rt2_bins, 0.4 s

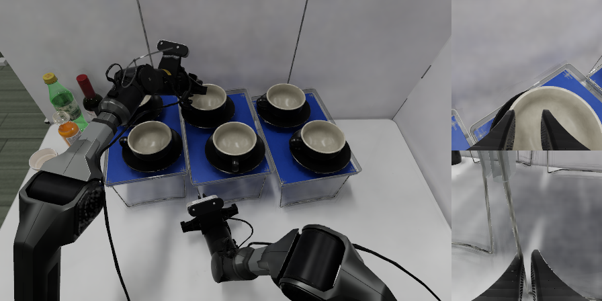R 369 73 41, 88 33 -34, 35 -94 0, 5. L 605 95 241, 69 -42 -59, -47 -88 8, 21. Camera 1 8 732, 61 0 -79, 0 -100 0

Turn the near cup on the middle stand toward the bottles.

0 128 128 128 128 128 128 255 101 94 134 139 134 150 199
